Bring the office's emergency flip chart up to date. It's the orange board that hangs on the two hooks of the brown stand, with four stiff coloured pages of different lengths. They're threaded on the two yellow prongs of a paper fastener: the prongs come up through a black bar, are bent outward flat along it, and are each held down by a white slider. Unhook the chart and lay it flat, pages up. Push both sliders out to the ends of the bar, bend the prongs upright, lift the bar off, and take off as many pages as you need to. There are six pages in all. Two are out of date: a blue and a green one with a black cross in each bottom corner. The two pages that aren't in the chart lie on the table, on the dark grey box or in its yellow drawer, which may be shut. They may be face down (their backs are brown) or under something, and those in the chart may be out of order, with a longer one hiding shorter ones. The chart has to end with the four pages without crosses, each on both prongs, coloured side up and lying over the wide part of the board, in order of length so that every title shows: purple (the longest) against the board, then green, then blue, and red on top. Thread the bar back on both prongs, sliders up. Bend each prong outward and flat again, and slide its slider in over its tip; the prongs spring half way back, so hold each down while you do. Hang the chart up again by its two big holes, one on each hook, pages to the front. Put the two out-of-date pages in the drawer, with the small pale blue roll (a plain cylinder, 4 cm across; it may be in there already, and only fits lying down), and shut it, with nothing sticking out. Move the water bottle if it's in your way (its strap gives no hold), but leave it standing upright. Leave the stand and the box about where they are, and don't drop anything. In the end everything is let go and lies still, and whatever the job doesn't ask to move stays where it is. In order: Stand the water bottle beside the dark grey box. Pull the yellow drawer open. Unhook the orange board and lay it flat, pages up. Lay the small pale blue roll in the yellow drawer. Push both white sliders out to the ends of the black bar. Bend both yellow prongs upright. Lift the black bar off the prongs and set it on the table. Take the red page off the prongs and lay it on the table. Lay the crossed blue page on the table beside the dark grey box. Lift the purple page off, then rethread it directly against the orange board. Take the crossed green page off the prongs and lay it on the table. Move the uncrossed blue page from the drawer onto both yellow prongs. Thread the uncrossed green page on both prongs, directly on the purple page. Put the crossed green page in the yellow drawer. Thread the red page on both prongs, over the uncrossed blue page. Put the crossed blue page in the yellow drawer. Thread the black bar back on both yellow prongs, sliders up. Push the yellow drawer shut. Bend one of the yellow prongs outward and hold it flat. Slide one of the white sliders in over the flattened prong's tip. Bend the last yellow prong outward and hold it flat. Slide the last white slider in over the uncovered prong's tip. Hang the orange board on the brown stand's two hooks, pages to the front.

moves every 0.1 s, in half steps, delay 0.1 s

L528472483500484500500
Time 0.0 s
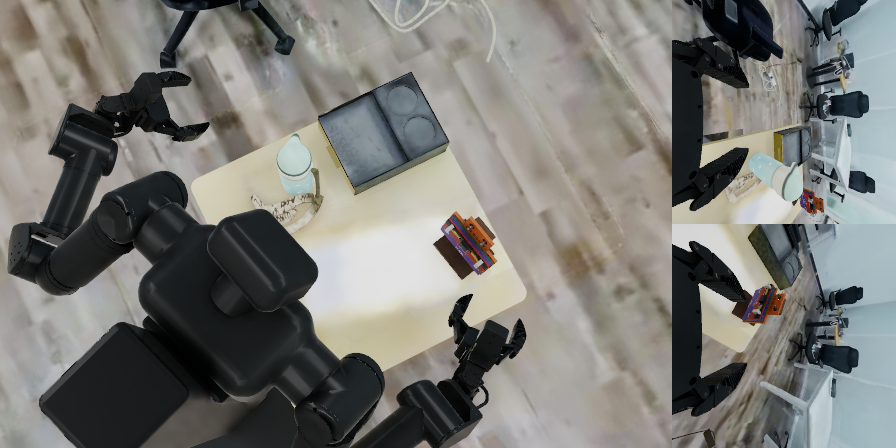C579 R589947298539558572588499453105e494898207 L431947411575558532539500408105e371887307

L554444464500470500500
L577428445500466500500e512472418
L585428444500466500500e512470430
L580454440497478500500
L573474449497486500500
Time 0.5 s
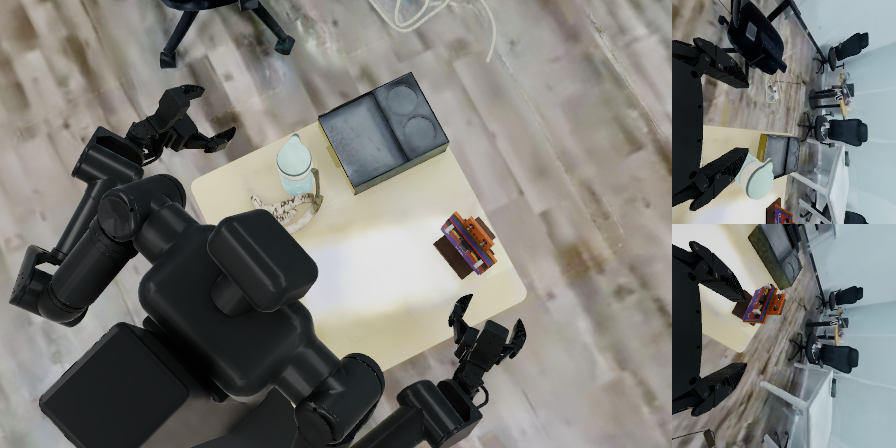C579 R589947298539558572588499453105e494898207 L445934402562559551563500423105e375884293

L551488464499490501500e495490491
L554492464497492500500e484490506
L557502456496494504500
L564498455494494503500
L567494458494494503500
